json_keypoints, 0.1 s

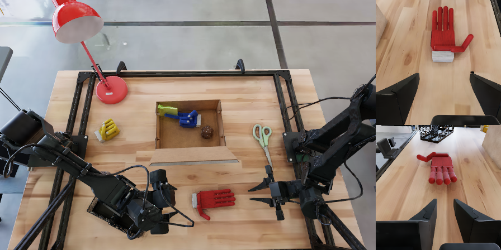R -182 -230 53, -6 87 -48, 100 7 1, 22. L -197 42 82, 6 -69 -72, -100 -7 -1, 66. Camera -253 8 834, 40 -2 -92, -2 -100 1
{"right": {"points": [-174.6, -334.8, 111.1, -202.6, -231.5, 53.0, -160.8, -228.5, 53.3]}, "left": {"points": [-203.6, 124.5, 169.1, -239.9, 38.8, 82.0, -154.0, 44.6, 83.0]}}

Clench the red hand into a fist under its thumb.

{"right": {"points": [-174.6, -334.9, 111.0, -202.4, -231.5, 52.9, -160.8, -228.5, 53.2]}, "left": {"points": [-204.0, 113.8, 159.4, -240.8, 28.3, 72.2, -154.7, 33.3, 73.6]}}
